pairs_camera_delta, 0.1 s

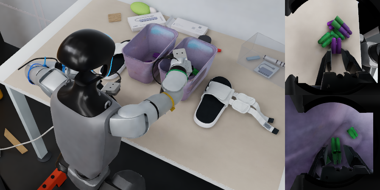R 156 -81 1274, 5 9 99, 99 -15 -4, 43. L -102 60 1183, 60 75 29, -38 58 -72, 25. Camera 929, 0 -68 -74

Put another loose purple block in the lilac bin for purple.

R: position x=+2 y=-23 z=-26 rotation rx=-0.2 ry=+0.0 rz=-5.9 grip=+1 | L: position x=-1 y=-10 z=-10 rotation rx=+0.1 ry=+0.0 rz=+0.0 grip=-25
